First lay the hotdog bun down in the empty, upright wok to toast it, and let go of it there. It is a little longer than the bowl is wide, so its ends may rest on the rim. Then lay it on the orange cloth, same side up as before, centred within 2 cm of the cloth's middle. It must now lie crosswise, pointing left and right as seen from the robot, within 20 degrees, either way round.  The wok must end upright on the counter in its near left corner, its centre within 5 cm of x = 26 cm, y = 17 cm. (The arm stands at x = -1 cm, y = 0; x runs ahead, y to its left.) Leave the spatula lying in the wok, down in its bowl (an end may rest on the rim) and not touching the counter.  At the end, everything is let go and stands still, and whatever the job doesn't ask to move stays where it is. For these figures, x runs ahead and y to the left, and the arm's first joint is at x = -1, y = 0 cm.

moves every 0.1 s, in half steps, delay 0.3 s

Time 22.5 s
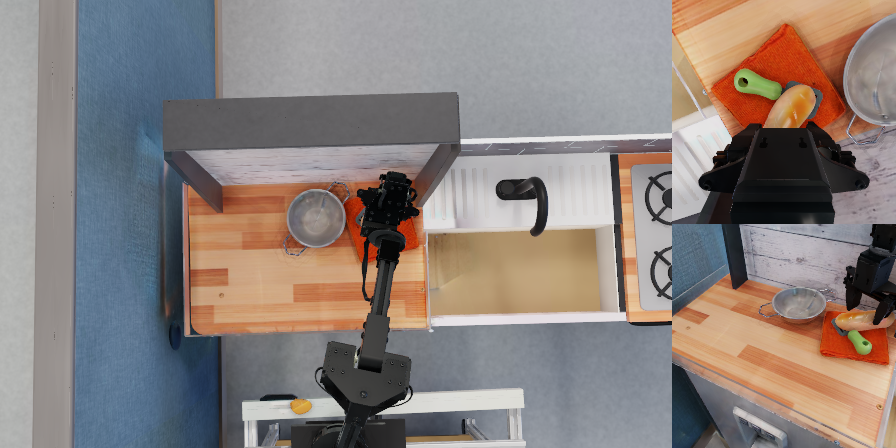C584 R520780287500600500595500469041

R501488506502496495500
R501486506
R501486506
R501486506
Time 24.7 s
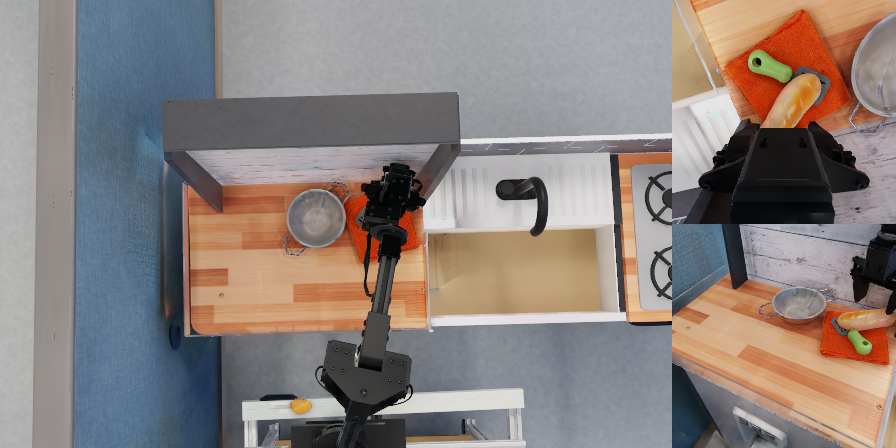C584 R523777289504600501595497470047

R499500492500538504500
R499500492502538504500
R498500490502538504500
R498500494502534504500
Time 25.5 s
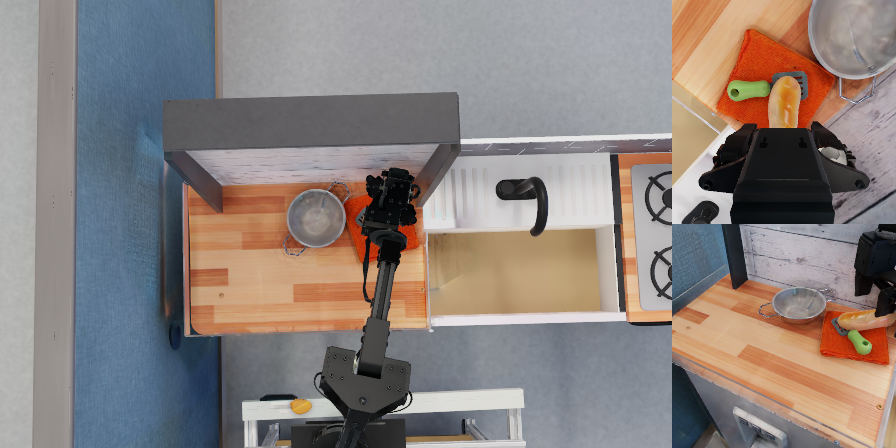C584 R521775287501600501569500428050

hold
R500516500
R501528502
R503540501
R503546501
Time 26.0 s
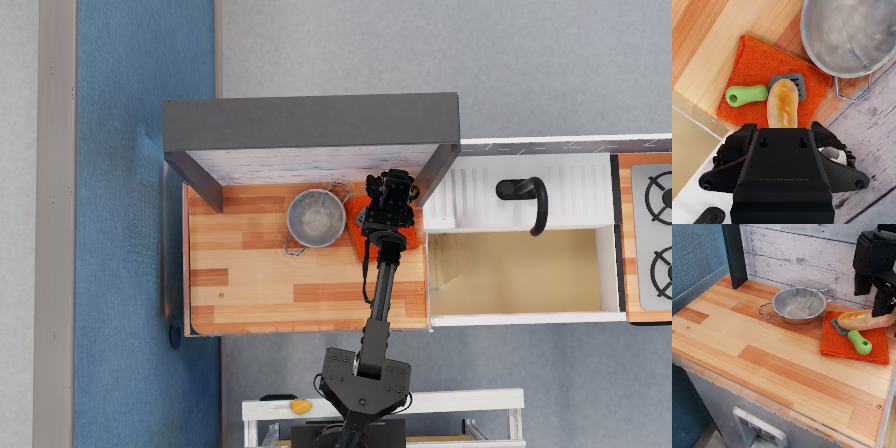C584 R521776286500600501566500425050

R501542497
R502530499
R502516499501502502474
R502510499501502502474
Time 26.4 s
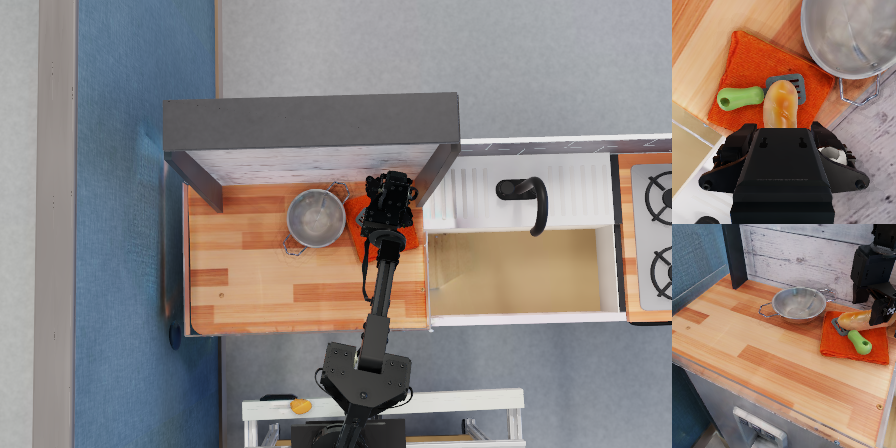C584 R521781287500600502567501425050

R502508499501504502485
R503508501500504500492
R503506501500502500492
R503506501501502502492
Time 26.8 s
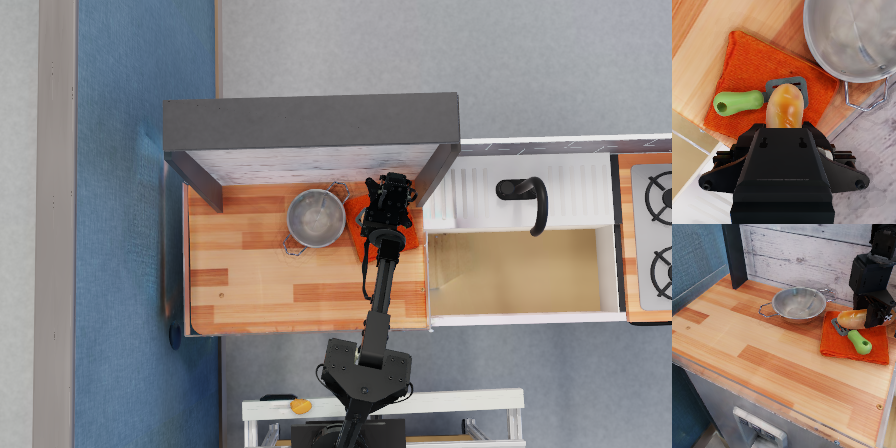C584 R521783287500600501566501425033

R498488496
R497470488
R491458465500514500490
R487454445500524500490
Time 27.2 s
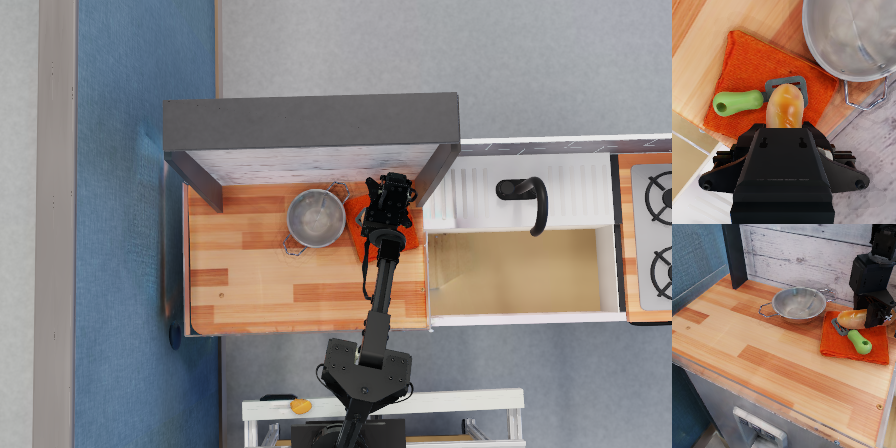C584 R521783287500600502566501425033

R491466463502514499490
R493478459502518499490
R491488439500528500490
R493490453502520499490
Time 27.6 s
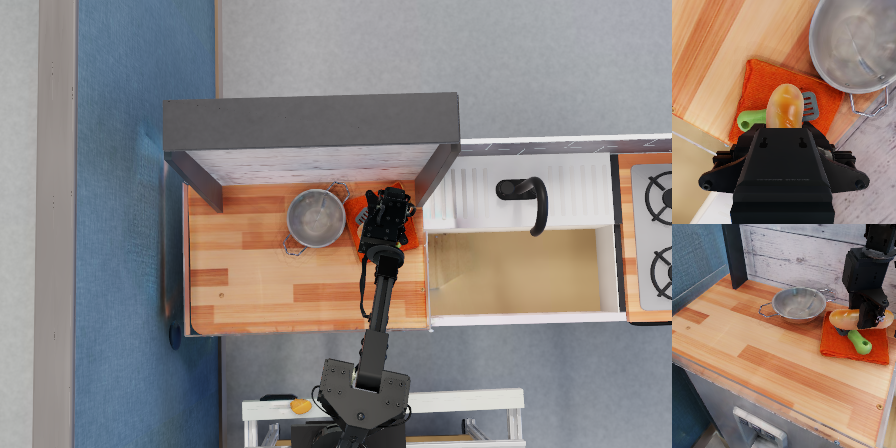C584 R519778280499600501558501419033

R496494456504524498490
R495500448504530498490
R497498458500520500490
R498500470502516499490
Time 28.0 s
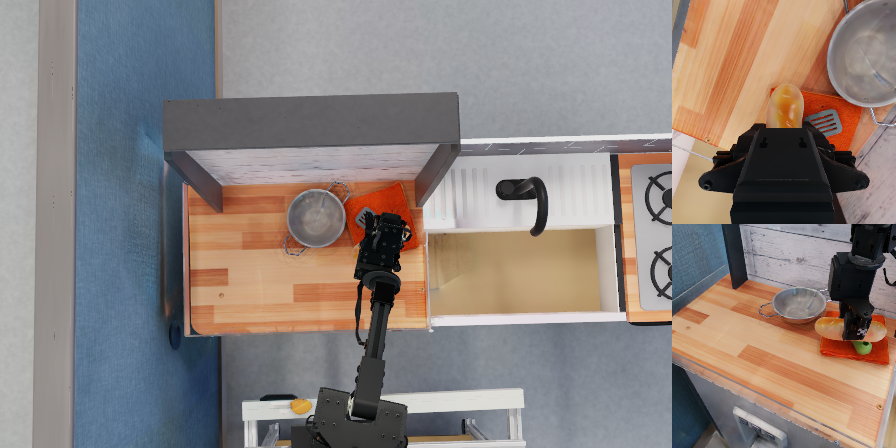C584 R518777270499600500544500410033

R499506472504520498490
R497508468502518499490
R498504475501514497490
R499502483501510497490
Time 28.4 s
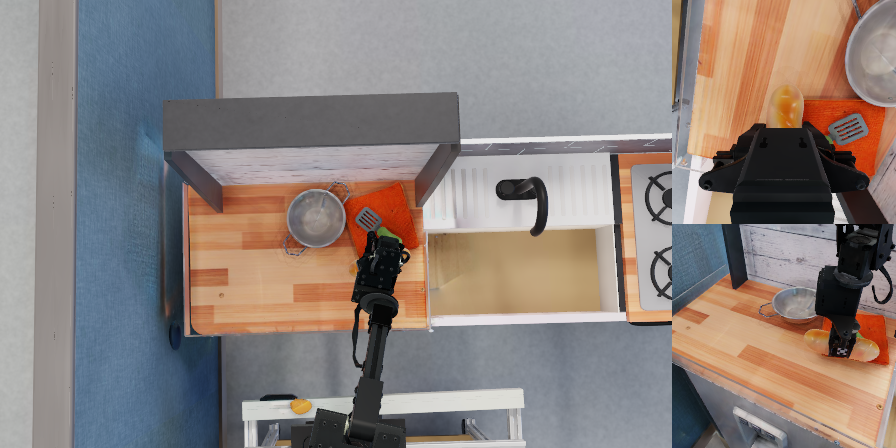C584 R517779262499600500529501404033

R502502488502508499490
R500502489502506499490
R502504488502508499490
R500504489502508499490
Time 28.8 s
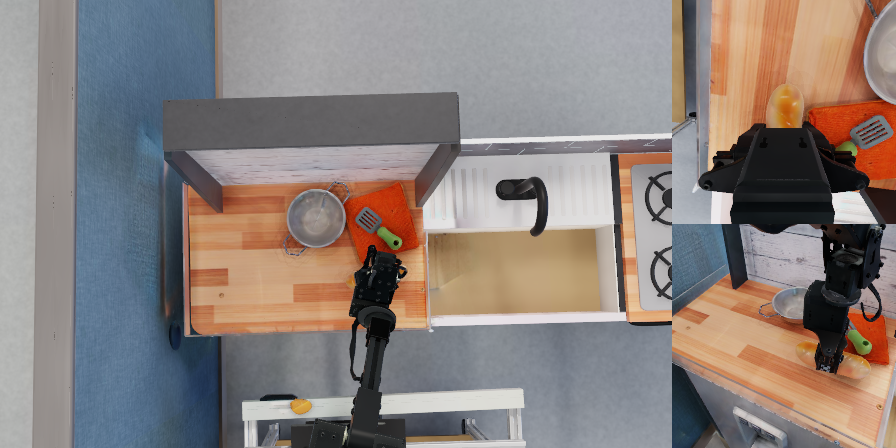C584 R516781257498600500519500402033

R500504489502508499490
R501500491
R501496497
R503496501
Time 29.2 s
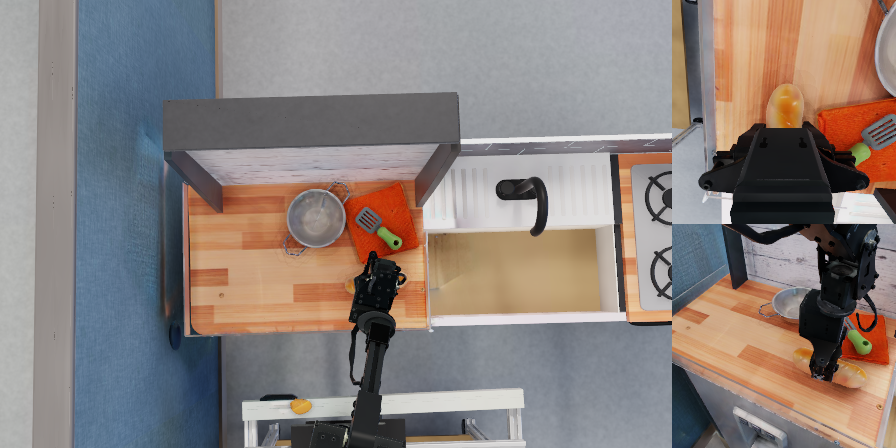C584 R516783255498600500513500401033

R503496501
R503496501
R503496501
R501496502
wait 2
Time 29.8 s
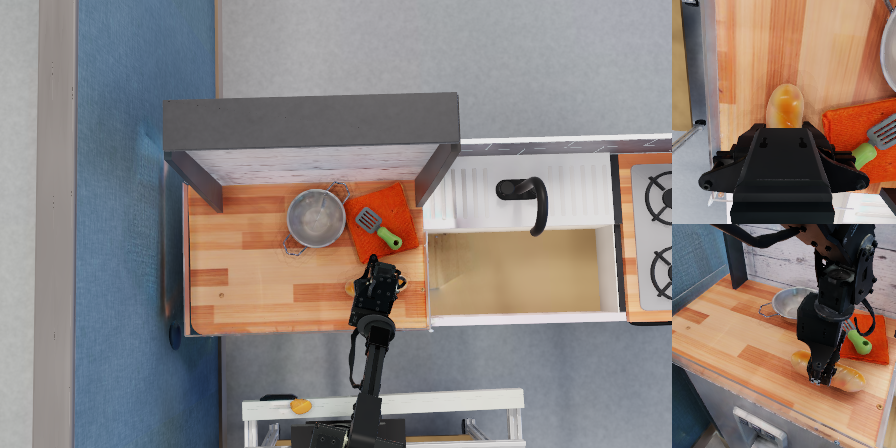C584 R516783254498600501512501401033

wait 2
R500512500
R500522500
R499524498
R498522496
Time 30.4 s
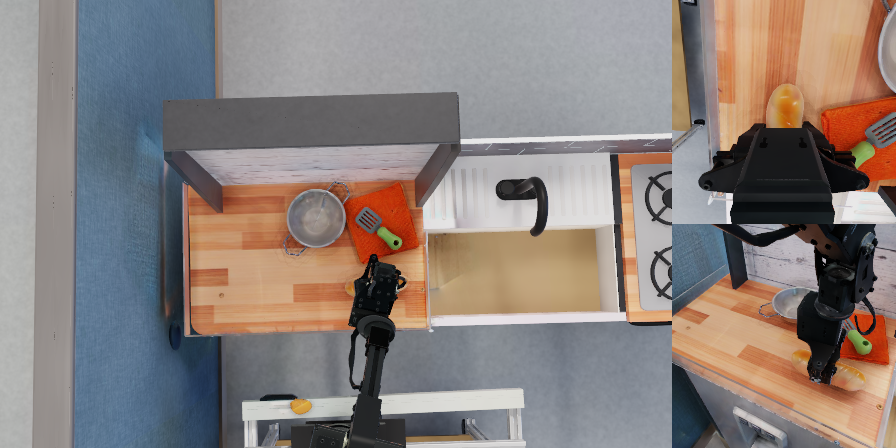C584 R516783254499600502512502401033

R498514496497500499514
R500512496496498500513
R499510494494498501509
R499504498
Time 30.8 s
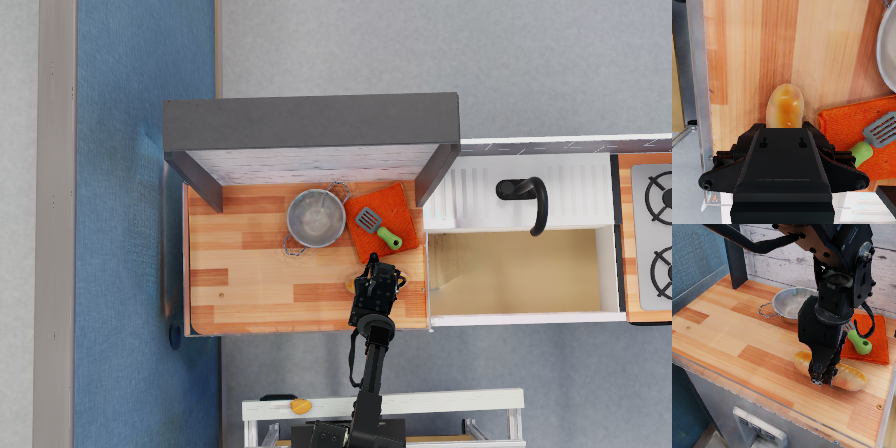C584 R516785255499600504511504401034

R499504498
R498504496
R500482500
R500460504
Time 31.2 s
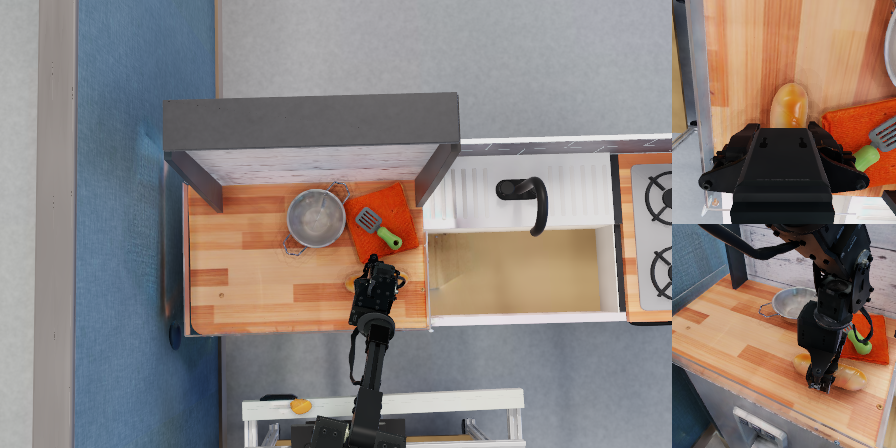C584 R516786254499600503511503401044

R501460508500514500500
R504466515504530498500
R505478522502536499500
R506484530500538500500
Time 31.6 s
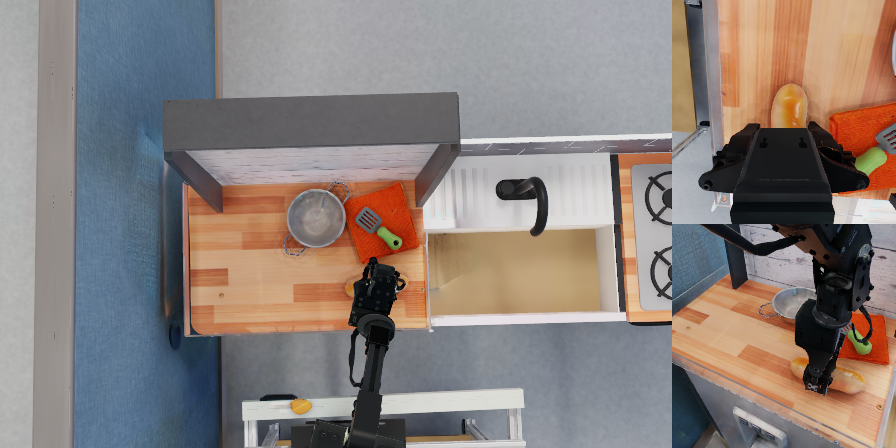C584 R516784253499600499509499400044

R509490542500538500496
R510498548500538500500
R512502547499536503500
R510504539499530503500
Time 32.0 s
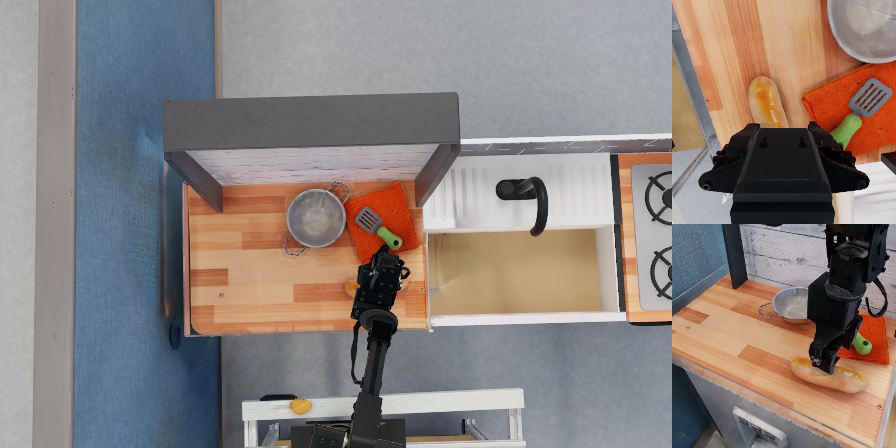C584 R517779259499600502483502402044

R507504532498524501500
R503502518498514501500
R502502514498514501500
R502502514496518502500
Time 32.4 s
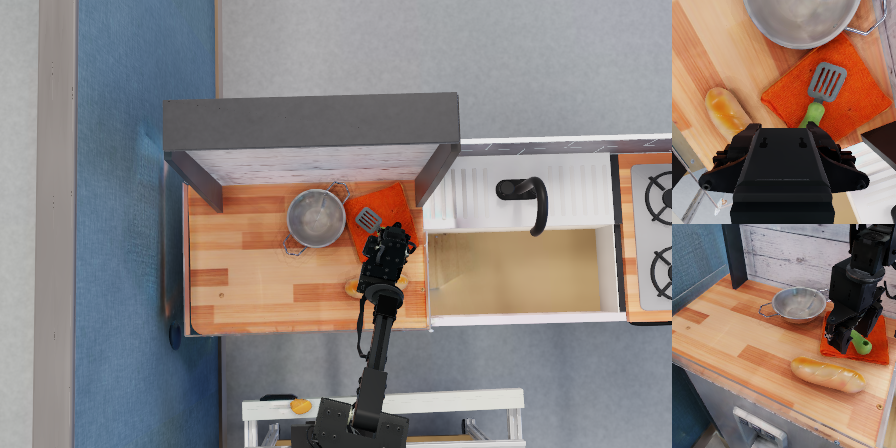C584 R520779267500600502461502408041

R503504516498518501500
R502504514498516501500
R500502511499512503500
R499504509499514503500
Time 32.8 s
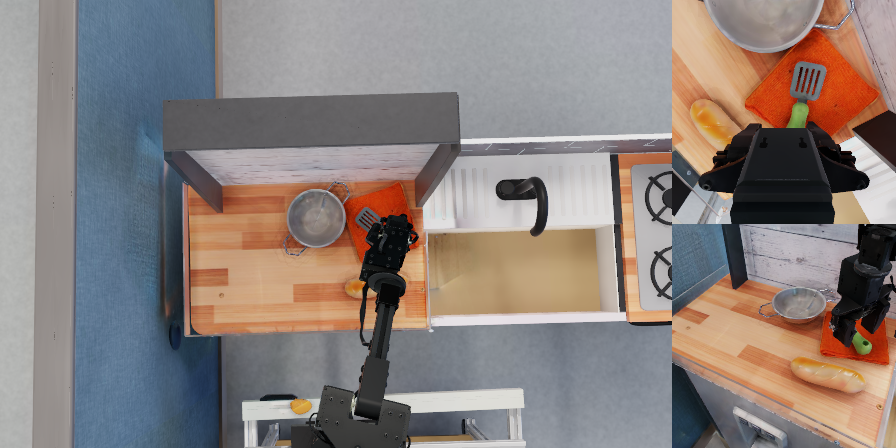C584 R520779271500600502450502413041

R502504510498522501500
R502504510498520501500
R500504504498508501500
hold
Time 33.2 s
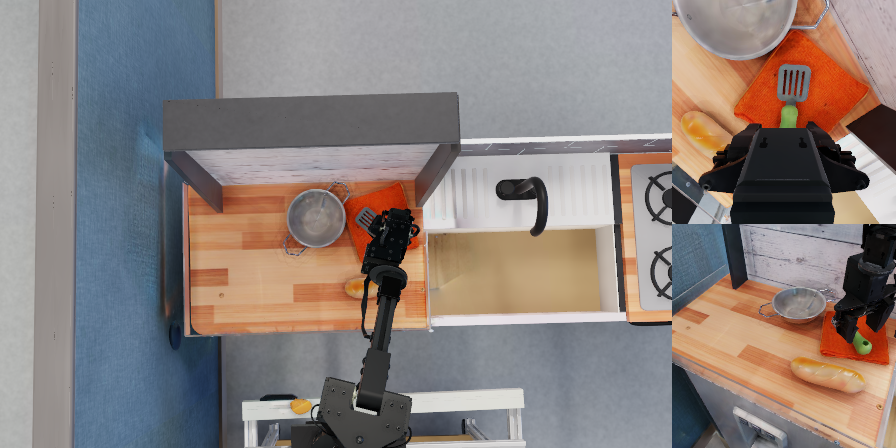C584 R521779273500600502441502419041

hold
hold
R500512500
R501524502
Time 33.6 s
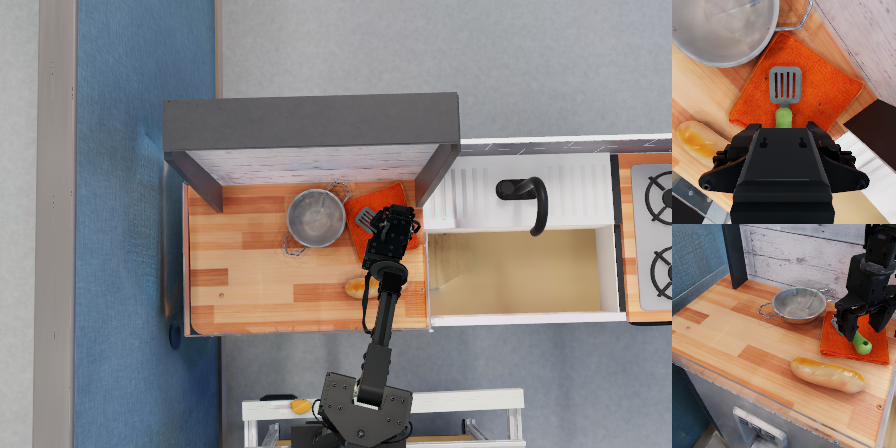C584 R521780274500600502436501423041

R501532502
R501532502
R501524502
R503516501
R501508502503500501468
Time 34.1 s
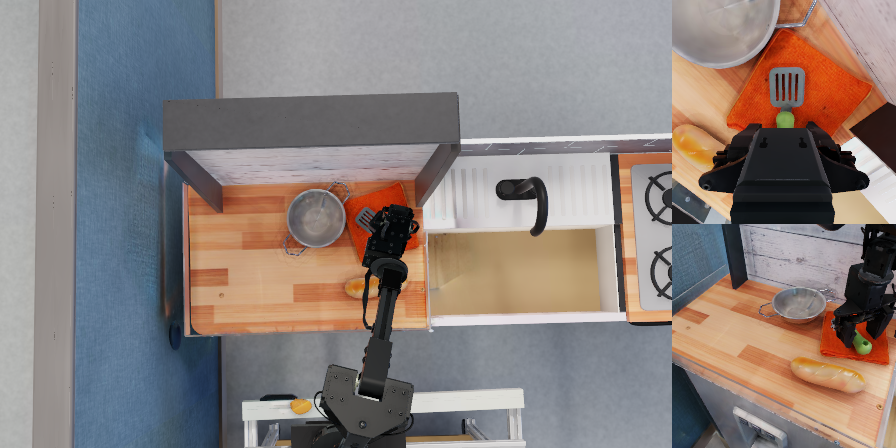C584 R521784274499600500436500423041

R501502502503500501468
R501500502502500499481
R501500502502502499490
R501502502502500499490
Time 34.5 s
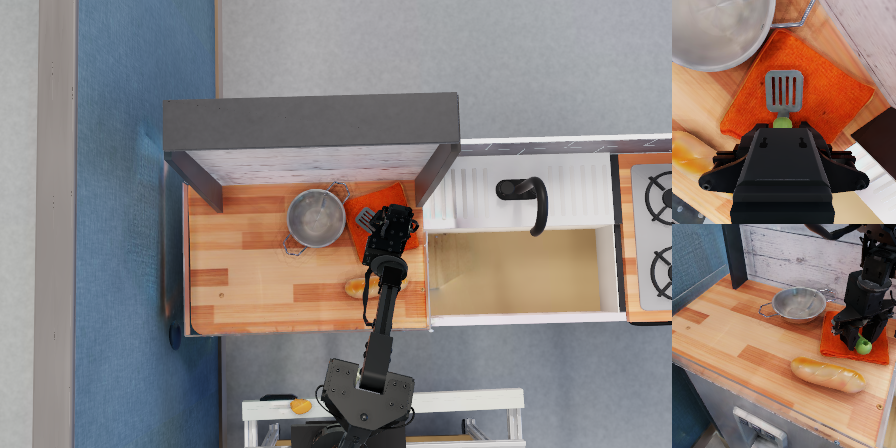C584 R521786275499600501436500423024

R502500504503500501490
R499484503503504501490
R496468502503508501490
R492460501505520502490
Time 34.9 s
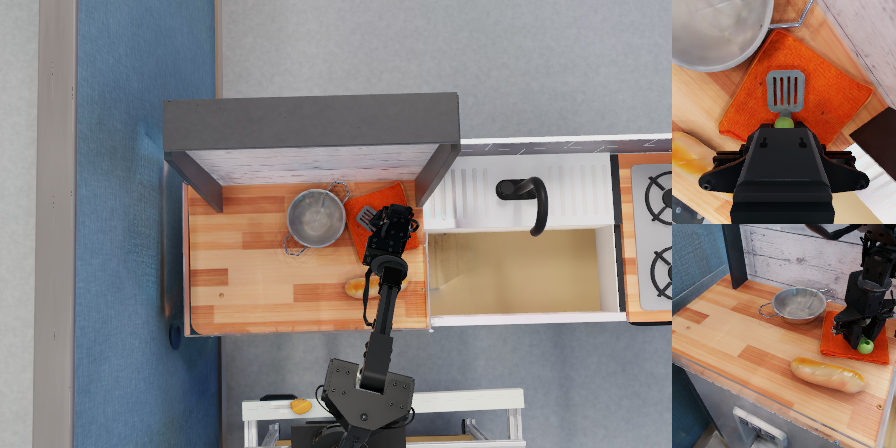C584 R521786275499600502436501423020

R486454502510532502490
R482462503511536504490
R477472503511534504490
R471480504511534504490
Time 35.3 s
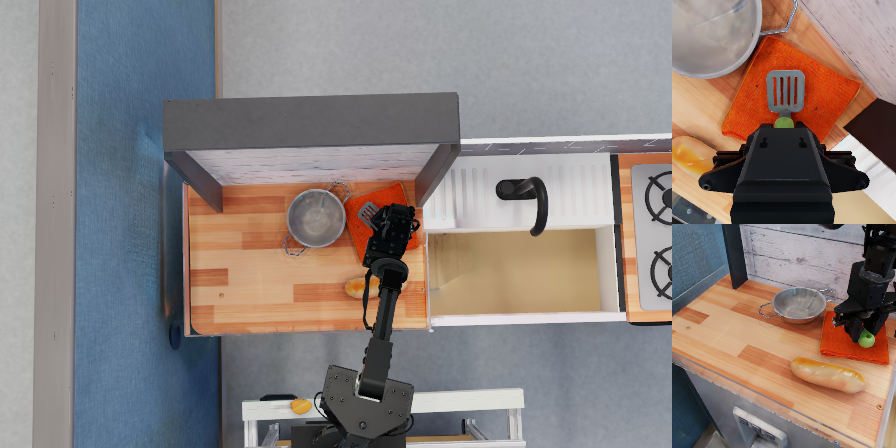C584 R521782276499600506428503431020

R466484506512534503490
R458486509512532503490
R452486510512532503490
R446490510512532502490
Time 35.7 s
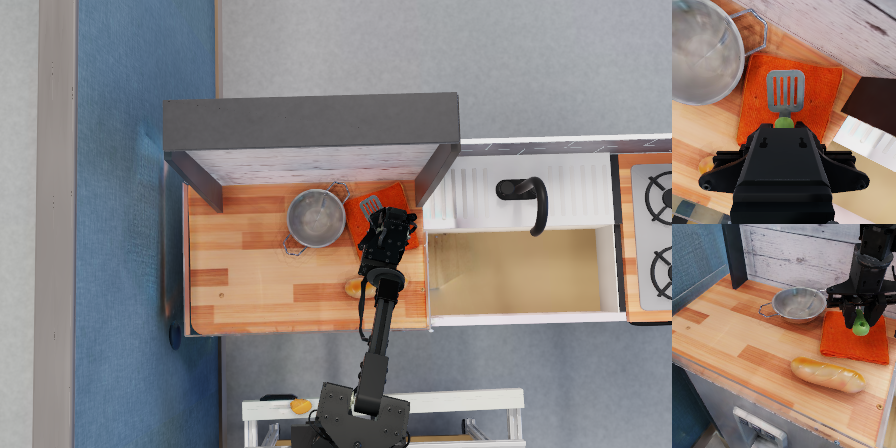C584 R518777277498599512411504454020

R444492511512530502490
R442494512512528502490
R441496510512526502490
R459496505508514499490
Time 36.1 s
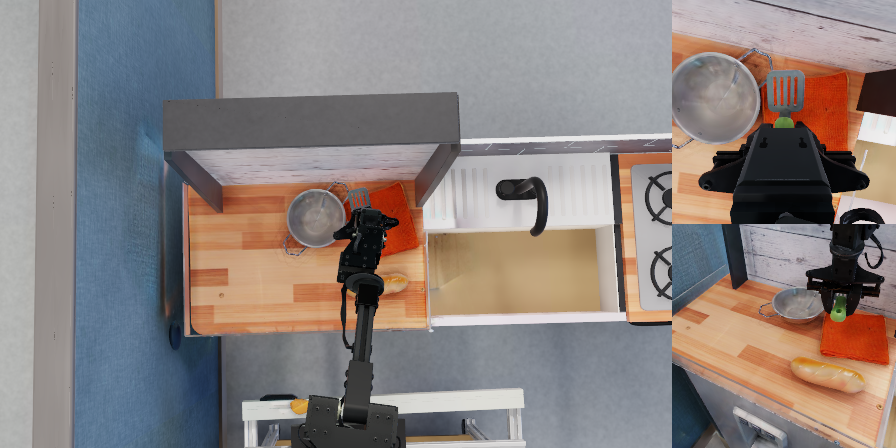C584 R510776279500598520402504481020

R463496505506512499490
R467498505507520501490
R466498506509518501490
R477500501504506500490
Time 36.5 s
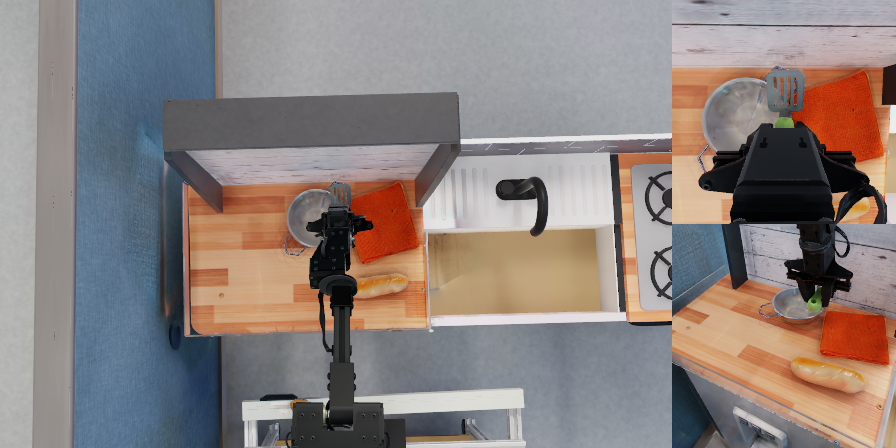C584 R501776281503597526400503500020

R480502500503506501490
R484502503504514500490
R482502503506514499490
R479502502506512499490
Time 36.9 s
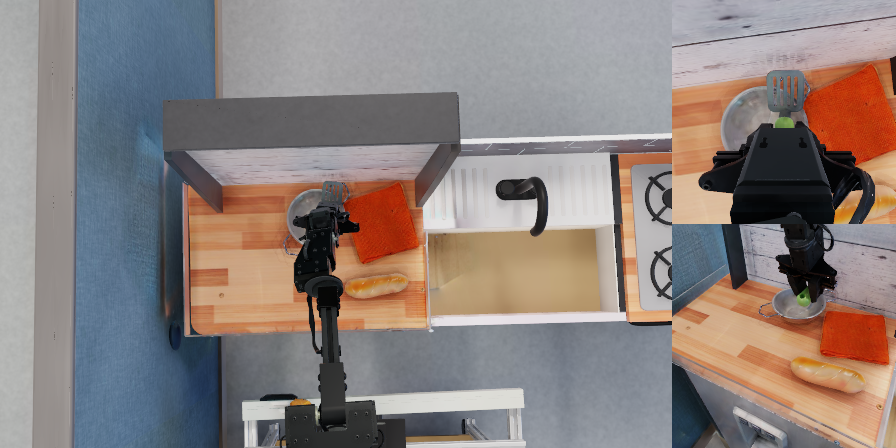C584 R497775282505595530401501513020

R481504502506516499490
R481506502506518499490
R487506499503510501490
R490506498
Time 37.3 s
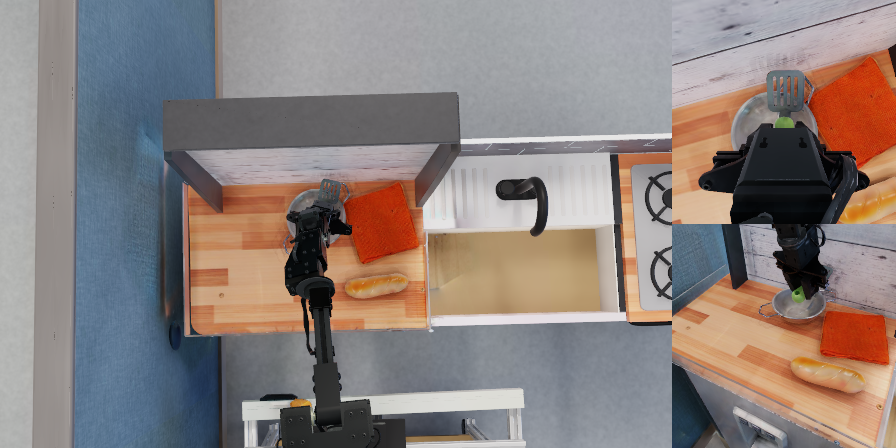C584 R494775283508594533404499526020

R495504498
R496502500
R496502500
R497502497
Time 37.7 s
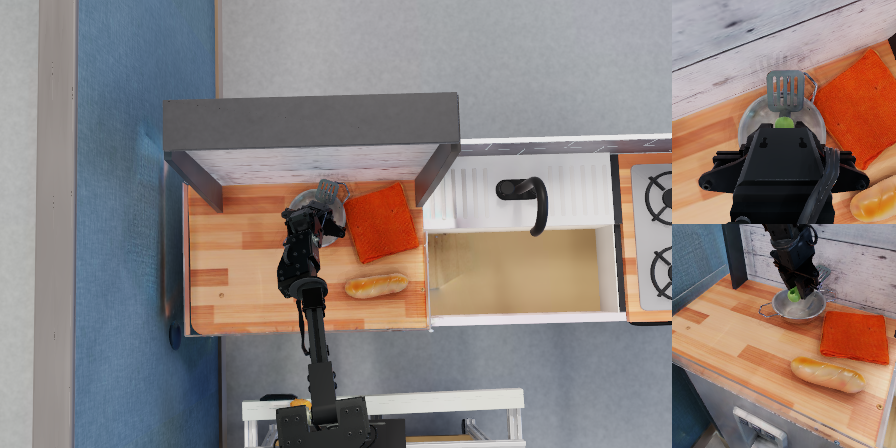C584 R493776283510593535406498533020

R497502499
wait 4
R500510500
R500522500
R499534498
R501538497
R501530497
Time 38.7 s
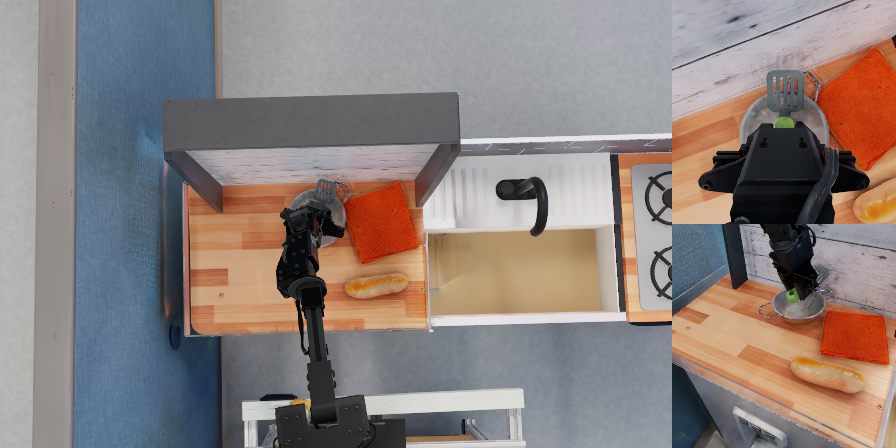C584 R492777283509593535406497533020

R501524497
R502514499499500498514
R501508497499498498508
R501502497499498498505
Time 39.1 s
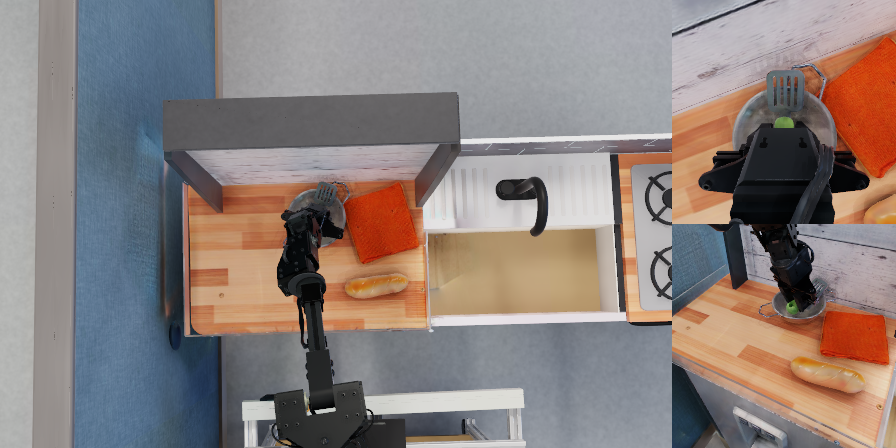C584 R492783283509593535406497533020

hold
hold
hold
R501482497
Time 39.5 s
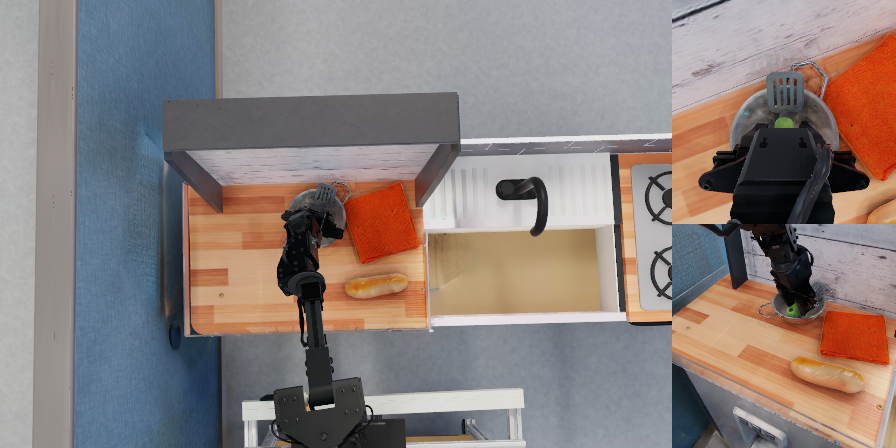C584 R492784283509593535406497533028

R502462499
R505458496499512503500
R506462493499522507500
R513476486495530509523
R522484480493536509523
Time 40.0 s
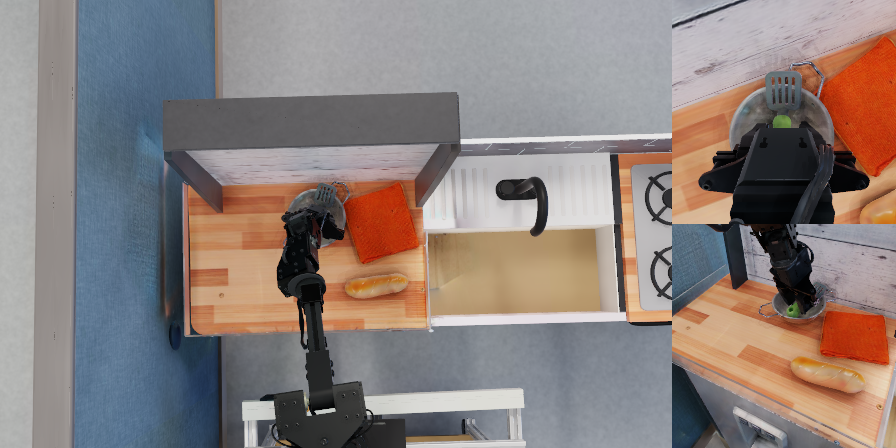C584 R492782282510594533406499533028

R533488471491538510514
R541490463491540510500
R545492459491540510500
R545494457491538510500
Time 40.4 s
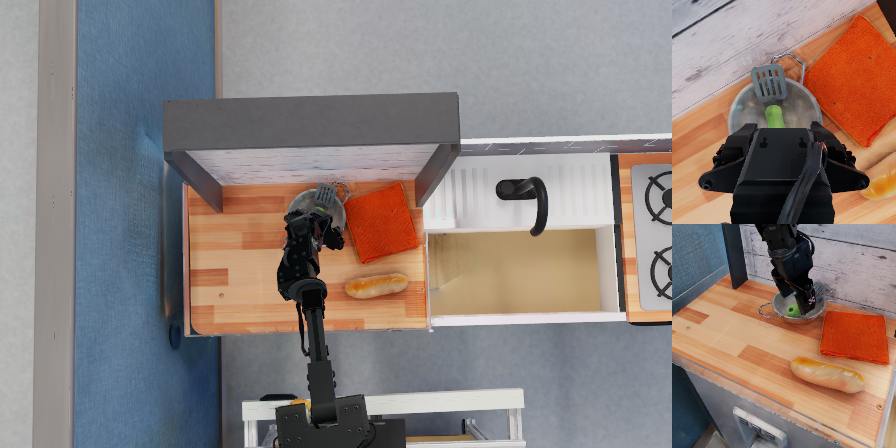C584 R494778279511595528413495550049

R542494460493540509500
R538494462493540509500
R537494460491538510500
R541496459491538510500
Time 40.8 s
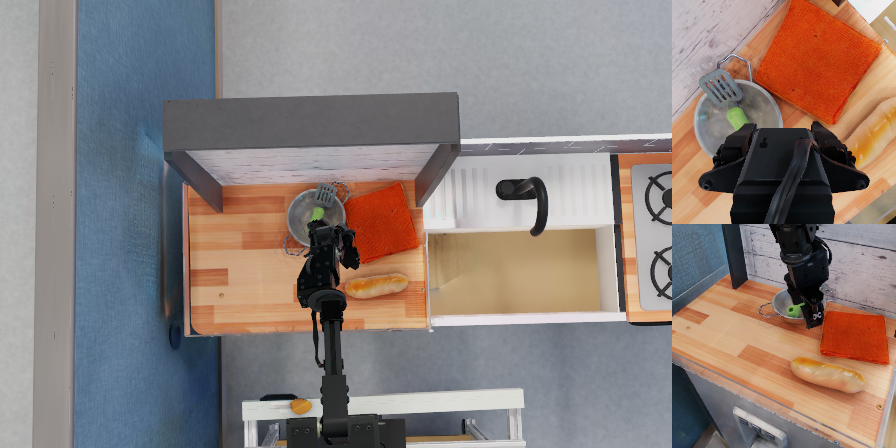C584 R501777272510597520429493570050

R542496460493538509500
R535498465493534509500
R529498470494526507500
R517496484497516503500
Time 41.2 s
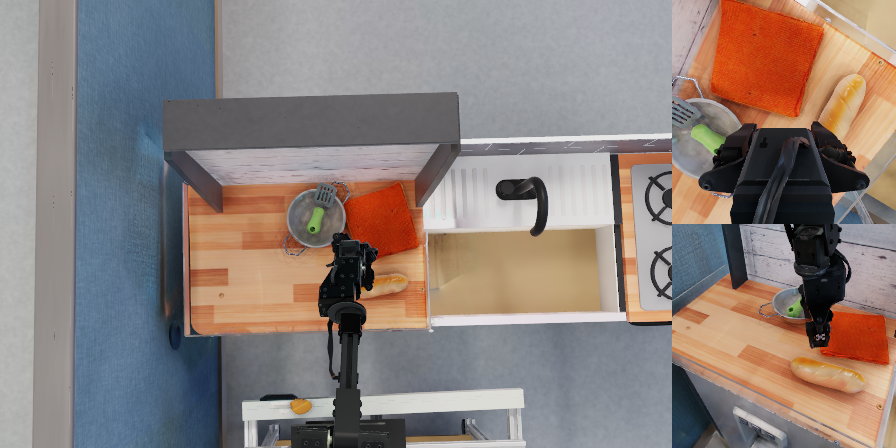C584 R508778265508599513449493586050

R513498486496518506500
R513500484496520506500
R515500485496520506500
R513498486496518506500
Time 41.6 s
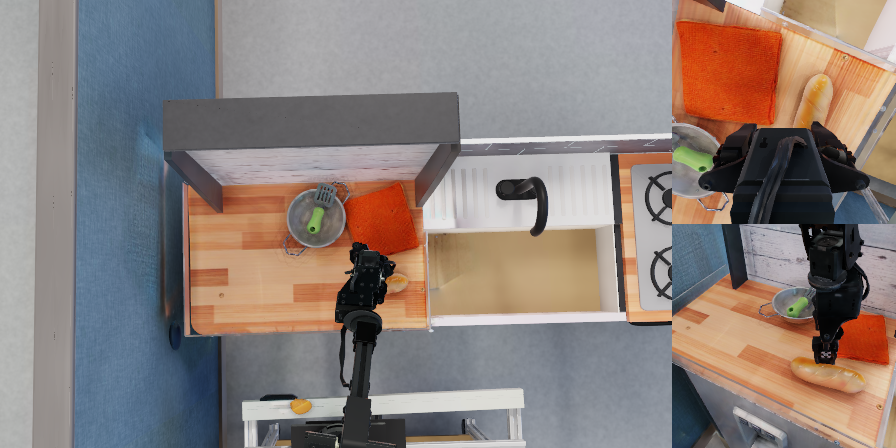C584 R513778260506599509462494592050

R511498489495514504500
R509500490495518504500
R508502488496524506500
R509502490496520506500
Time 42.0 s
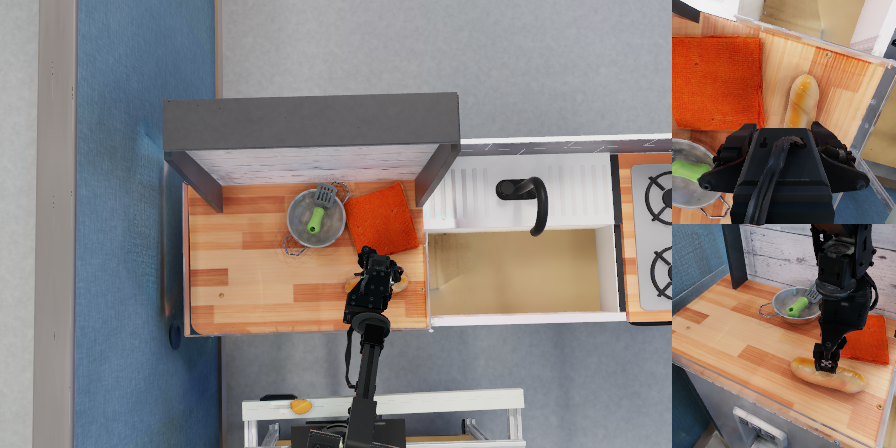C584 R515778258503600506472495596050

R505502491495510504500
R502500495
R500498496
hold
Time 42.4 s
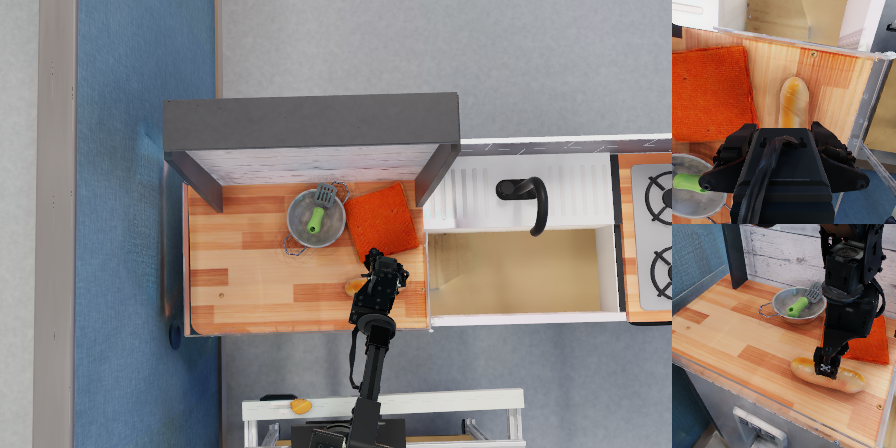C584 R517779257502600504482496598050

hold
hold
hold
hold
hold
